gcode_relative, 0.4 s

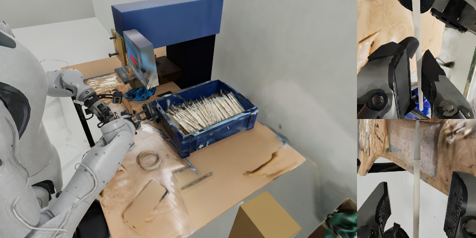R 365 -6 146, 38 80 -47, 15 -55 -82, 43. L 295 -8 147, 40 -77 -49, 13 -48 87, 2. Camera 212 -709 751, 35 67 -66, 88 -47 0

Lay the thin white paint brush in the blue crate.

T1 G91 G1 X2.7 Y6.4 Z-3.3 A0.0 B0.0 C0.0 S42.4
T2 G91 G1 X0.0 Y0.0 Z0.0 A0.0 B0.1 C0.0 S0.0
